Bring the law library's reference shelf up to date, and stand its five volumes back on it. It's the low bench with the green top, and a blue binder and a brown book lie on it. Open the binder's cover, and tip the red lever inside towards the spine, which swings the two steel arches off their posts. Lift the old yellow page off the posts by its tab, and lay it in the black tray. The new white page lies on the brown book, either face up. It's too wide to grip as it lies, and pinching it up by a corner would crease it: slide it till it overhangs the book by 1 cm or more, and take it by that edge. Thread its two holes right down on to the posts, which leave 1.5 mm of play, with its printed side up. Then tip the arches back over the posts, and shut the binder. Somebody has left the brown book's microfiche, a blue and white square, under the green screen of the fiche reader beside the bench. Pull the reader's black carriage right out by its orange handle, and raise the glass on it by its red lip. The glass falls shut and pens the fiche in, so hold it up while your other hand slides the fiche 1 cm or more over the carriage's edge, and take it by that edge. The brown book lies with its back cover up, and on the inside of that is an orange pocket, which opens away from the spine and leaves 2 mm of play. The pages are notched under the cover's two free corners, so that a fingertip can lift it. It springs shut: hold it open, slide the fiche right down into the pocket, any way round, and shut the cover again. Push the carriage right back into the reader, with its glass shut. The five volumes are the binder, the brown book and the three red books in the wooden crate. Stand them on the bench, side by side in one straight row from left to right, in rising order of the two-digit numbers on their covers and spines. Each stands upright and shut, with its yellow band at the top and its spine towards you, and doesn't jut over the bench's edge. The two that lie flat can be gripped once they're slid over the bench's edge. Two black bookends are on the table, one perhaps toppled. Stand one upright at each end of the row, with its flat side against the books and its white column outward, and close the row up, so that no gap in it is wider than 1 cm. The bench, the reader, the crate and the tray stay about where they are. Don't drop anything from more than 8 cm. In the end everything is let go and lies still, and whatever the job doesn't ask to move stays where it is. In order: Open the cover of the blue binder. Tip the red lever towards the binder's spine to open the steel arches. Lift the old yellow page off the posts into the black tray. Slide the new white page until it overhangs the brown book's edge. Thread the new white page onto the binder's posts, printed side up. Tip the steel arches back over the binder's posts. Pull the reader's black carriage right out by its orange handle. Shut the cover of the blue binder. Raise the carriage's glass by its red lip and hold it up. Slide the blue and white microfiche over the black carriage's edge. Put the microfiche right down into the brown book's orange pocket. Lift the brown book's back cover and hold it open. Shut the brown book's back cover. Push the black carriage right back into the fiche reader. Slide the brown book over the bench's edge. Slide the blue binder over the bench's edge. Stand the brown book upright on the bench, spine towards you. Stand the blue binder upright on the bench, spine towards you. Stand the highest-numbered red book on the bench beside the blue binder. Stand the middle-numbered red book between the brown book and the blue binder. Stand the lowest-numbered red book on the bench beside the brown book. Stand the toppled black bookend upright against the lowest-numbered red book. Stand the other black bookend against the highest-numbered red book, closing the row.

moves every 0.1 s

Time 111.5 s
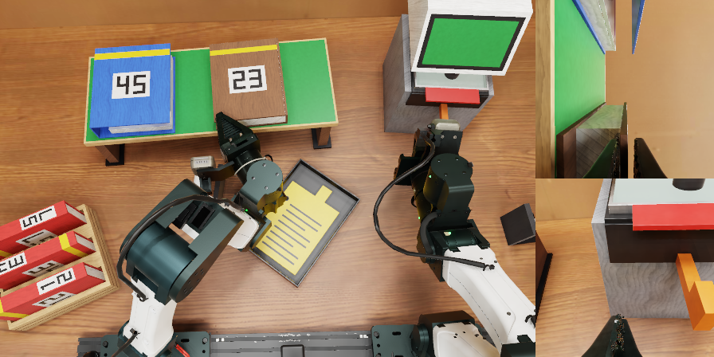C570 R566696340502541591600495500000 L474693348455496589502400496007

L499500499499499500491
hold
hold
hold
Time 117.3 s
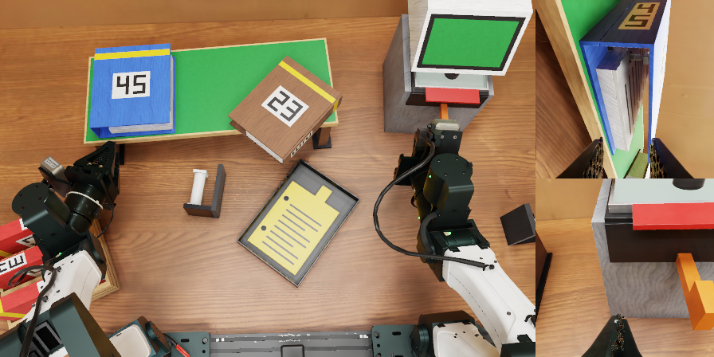C570 R566696340502541591600495500000 L424691333528523593505403523028

L494499525502505499500
L500494517502505499500
L503494509502504499500
L503497507501504498500
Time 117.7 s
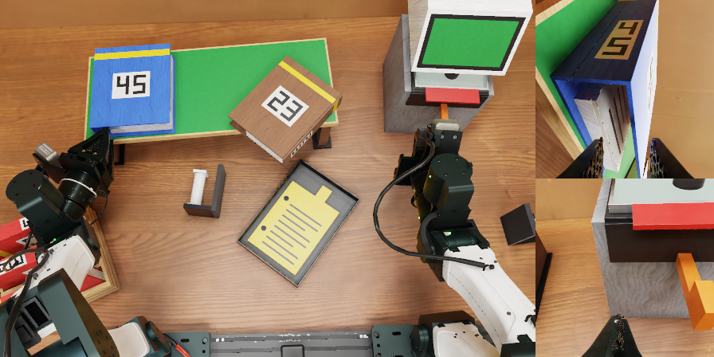C570 R566696340502541591600495500000 L422689339529520594507402519028

L503501505499503498500
L503502504499503498500
L503502504499503498500
L502503504499503498500
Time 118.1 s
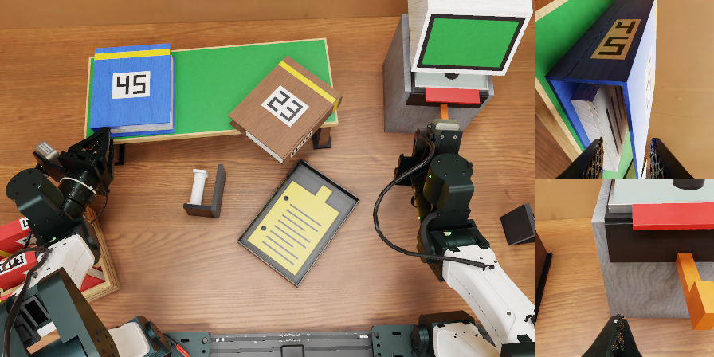C570 R566696340502541591600495500000 L422689340530520593507402519028

L502503503499503498500
L502502501
L502501500
hold
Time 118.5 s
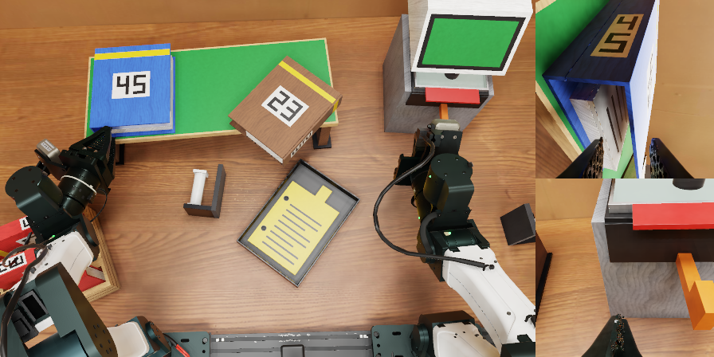C570 R566696340502541591600495500000 L422689340532520593506402519028

hold
hold
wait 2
L501508504500498497500
L504517507500497494500
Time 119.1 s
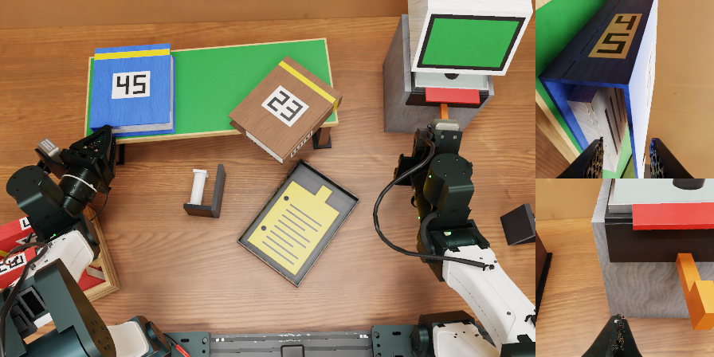C570 R566696340502541591600495500000 L423690341533518593505402517028

L505510516505497494500
L505502521509497495500
L505500517507498496500
L503502512504498496500
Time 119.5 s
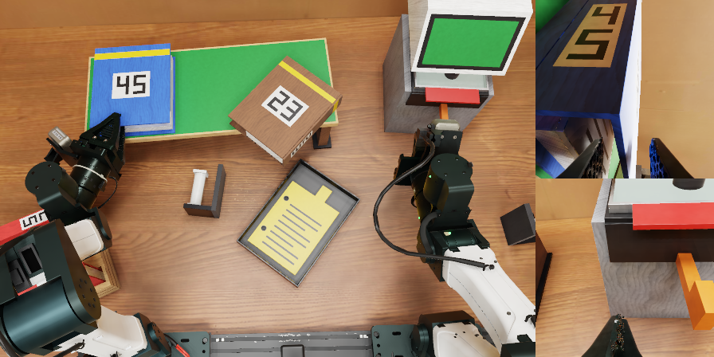C570 R566696340502541591600495500000 L426690347535508593503400507028

L498499506502497498500
L497499503501497499500
L496499501501497499500
L497499501
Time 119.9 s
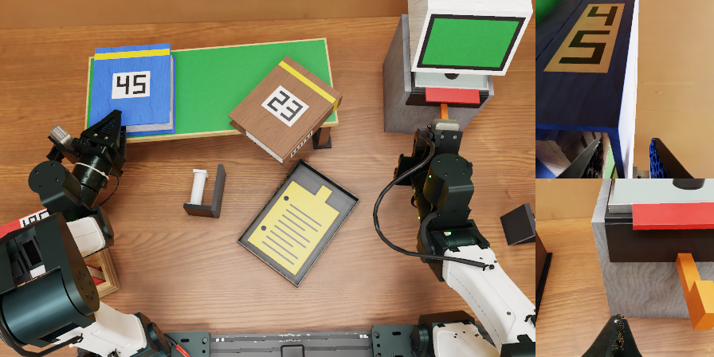C570 R566696340502541591600495500000 L426690349535505594501400505028

L497500501
L497500501
L497501500
hold
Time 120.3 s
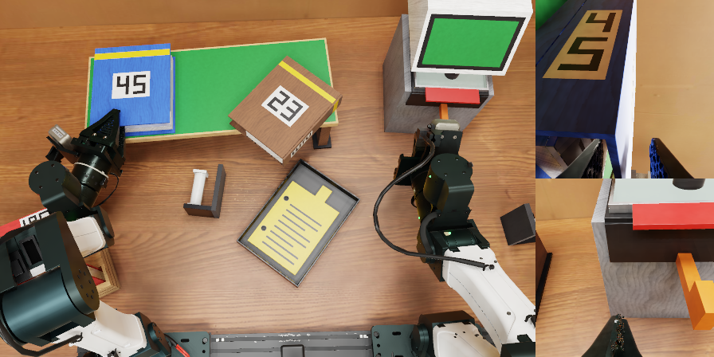C570 R566696340502541591600495500000 L425689349533504594501400504028

hold
hold
hold
hold
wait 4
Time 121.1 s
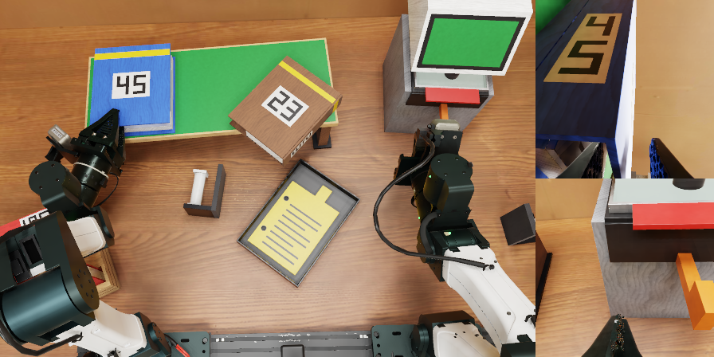C570 R566696340502541591600495500000 L425689349533504594501400504028

L501501499499500500472
L501501499499500500472
L501501499499500500492
L501503499
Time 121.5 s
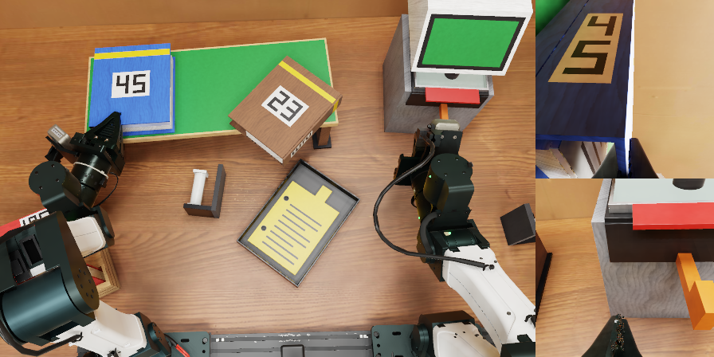C570 R566696340502541591600495500000 L425689349532504595500400504004

L501503499
L501503499
hold
hold
L496500492500488499497
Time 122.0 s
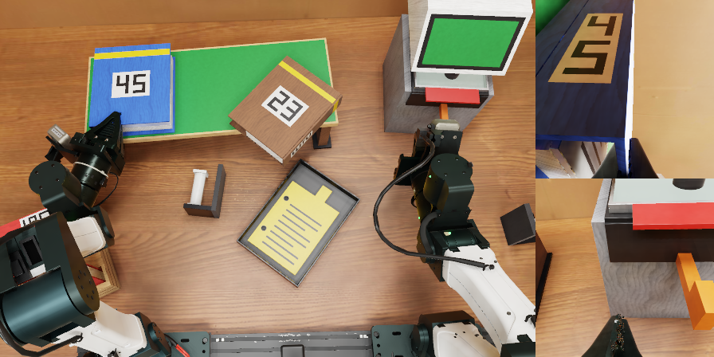C570 R566696340502541591600495500000 L426689349532504595500400504004

L492499485500476496497
L493500479500469492497
L491499479502465489497
L491498480503462489497
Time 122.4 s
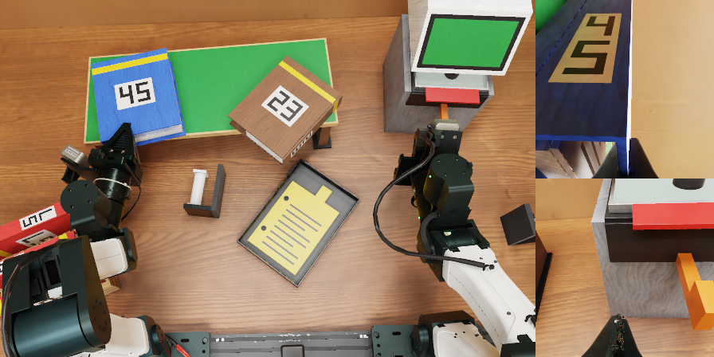C570 R566696340502541591600495500000 L432689342513502599498400502003

L490498480503459488497
L491501479502458489497
L492505477501457491497
L496505481501457492497
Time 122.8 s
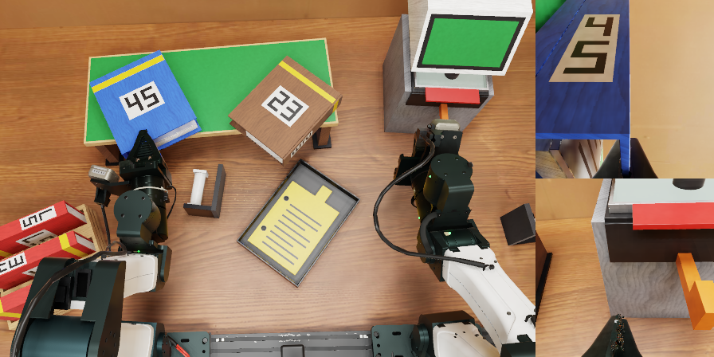C570 R566696340502541591600495500000 L439688338489500599496400500003

L500505485502457492497
L504503488503458492497
L508501489504460492497
L511501490505466492497
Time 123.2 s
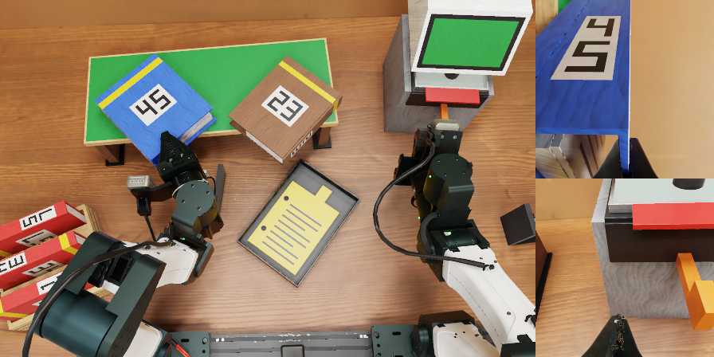C570 R566696340502541591600495500000 L451688337458502591497400501003

L515500494507471492497
L510499496508477492497
L507497498508483491497
L501497497508488491497
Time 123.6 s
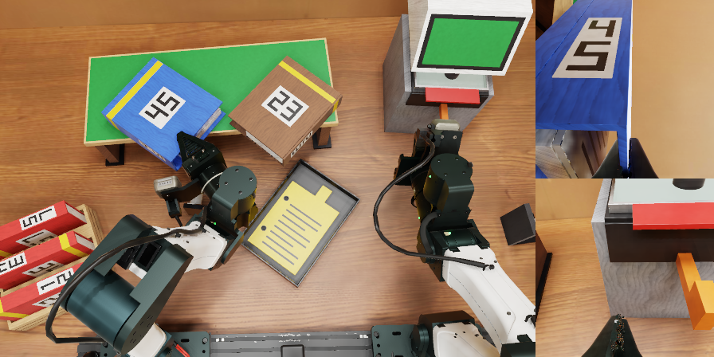C570 R566696340502541591600495500000 L457689337444502583498400501003

L497497498509491491497
L495498498509493492497
L495499498508494493497
L496499498508494493497
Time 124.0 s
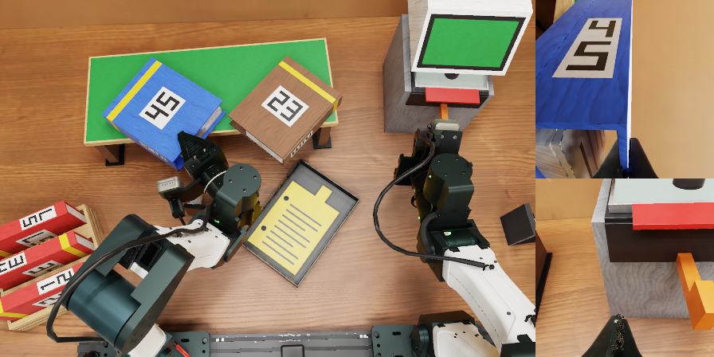C570 R566696340502541591600495500000 L458688337442502581496400499003

L495499498507494494497
L495500498506495494497
L496500498505496496497
L497501498503497497497
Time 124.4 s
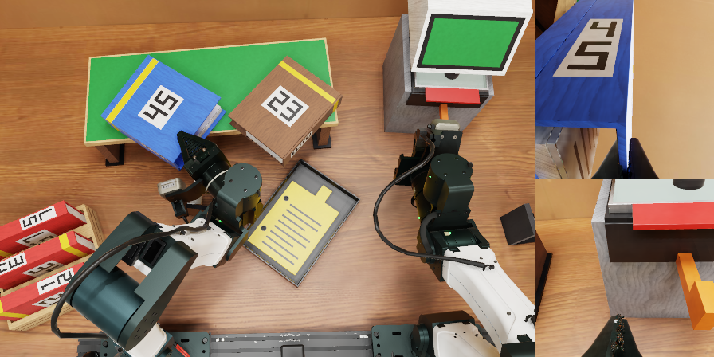C570 R566696340502541591600495500000 L458688337440500580492401494003

L498502499
L498502499
L498501498
L498502499
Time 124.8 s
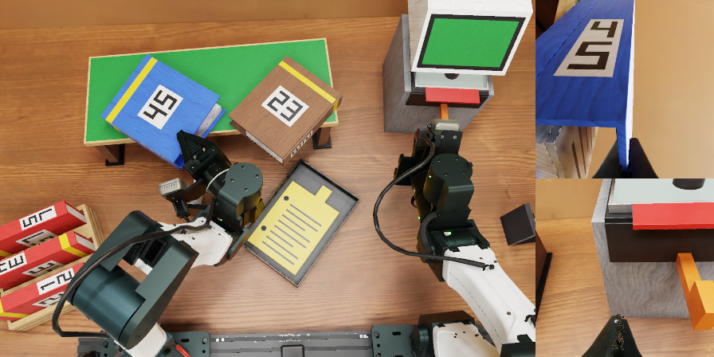C570 R566696340502541591600495500000 L458688337439500579490401492003

L498502499
L498502499
L498502499
L499501499
L498502499
L498501499
L498501499
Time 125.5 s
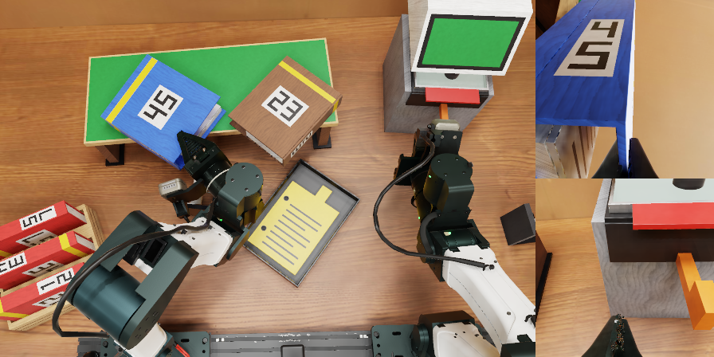C570 R566696340502541591600495500000 L458688336439500579490401492004

R483493502500494512514 L498501499500500500525
R466487504499487523508 L498501499500500500525
R453485501496485536513 L501499502499502501516
R447480500495485545507 L505495506499504501500
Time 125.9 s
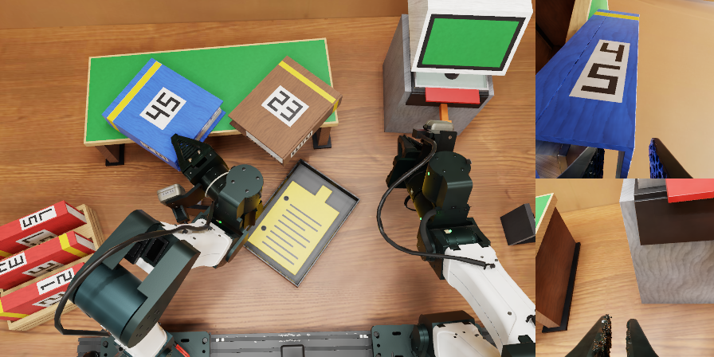C570 R558698339485546587598516509014 L456690334436500576490401492027

R446491494489487550517 L510488495503502498500
R446502489484488552513 L514480484506500496500
R447504489482488553518 L528477479499505501500
R448503489482489553512 L539476479491510506500
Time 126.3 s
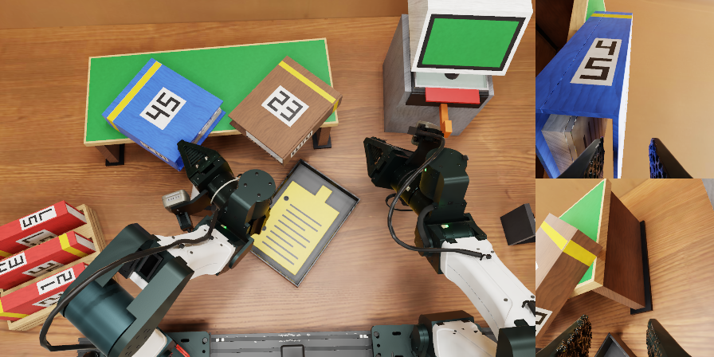C570 R545698337458543580582556513035 L459688331436501577495400497027

R450506486480490552518 L535477487485517506500
R452511484477490551513 L528475496485521499500
R455510486478491549518 L515476494479526492510
R458508488480492547512 L510480488471531490510
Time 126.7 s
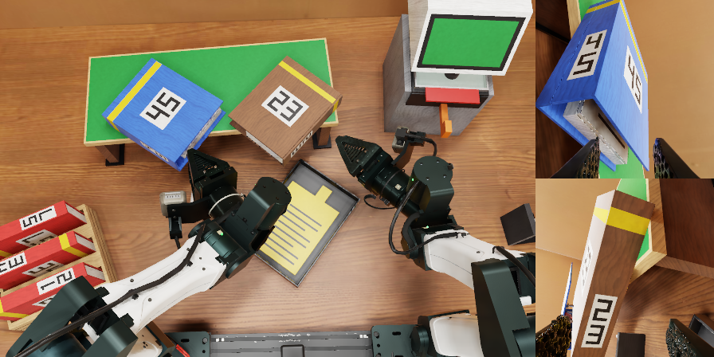C570 R528696336432517571537592513062 L463684324452521585514406531034

R462505496485493538511 L511478484469537486512
R467504505489494530506 L514476483469542484507
R477505505491496519500 L517478484472549486511
R484504505493498511500 L519479485476554487508
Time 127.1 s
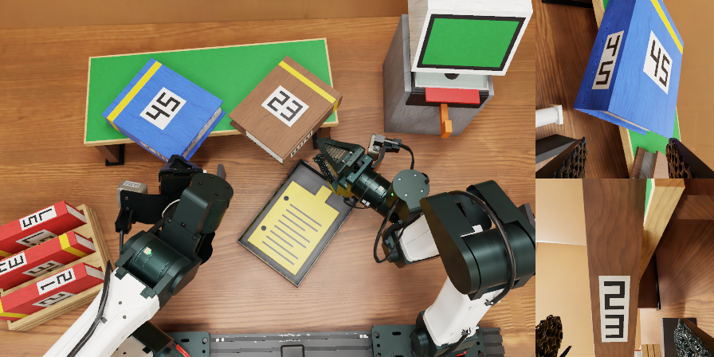C570 R518698334424503565509599506070 L456679317482555582516420557049

R491498504497499506500 L517481489484556488511
R495494505500500504500 L517480493491557487507
R498493507501501503500 L515485498499556484510
R498493507502501502500 L514487502506555480507
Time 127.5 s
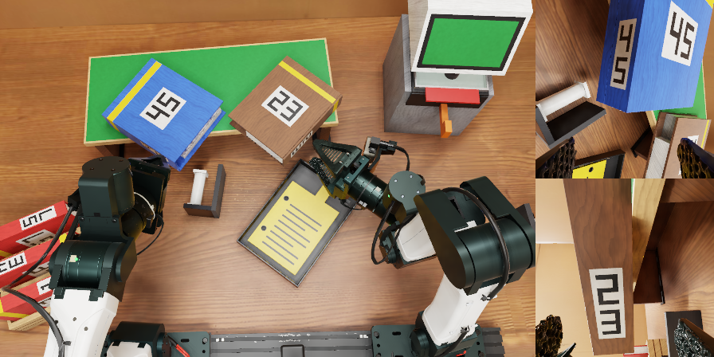C570 R517699334423503564506600502070 L449679317520567571526426562063

R498493507 L508494505515551476510
R498493507503501501500 L502498506523547473507
R499495505 L490508509530536474511
R500498503 L481515510534527475508
